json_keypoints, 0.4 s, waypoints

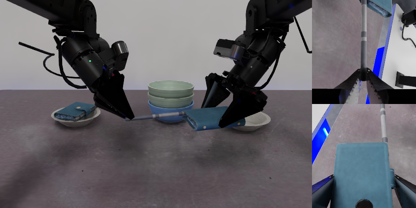R 298 -112 122, -24 61 -75, 95 32 -5, 78. L 278 58 132, -37 -64 -67, -73 -25 64, 7. Camera -319 -10 353, 95 2 -32, 2 -100 0
{"right": {"points": [327.2, -184.8, 212.3, 251.5, -127.3, 124.2, 344.3, -95.8, 119.5]}, "left": {"points": [322.4, 135.4, 212.2, 268.2, 54.7, 140.6, 287.9, 61.5, 123.1]}}

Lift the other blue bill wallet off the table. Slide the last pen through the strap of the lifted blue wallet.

{"right": {"points": [327.1, -184.6, 212.5, 256.7, -125.3, 124.1, 338.9, -97.5, 120.0]}, "left": {"points": [334.9, 97.8, 210.7, 280.8, 18.5, 137.9, 295.0, 23.5, 124.7]}}
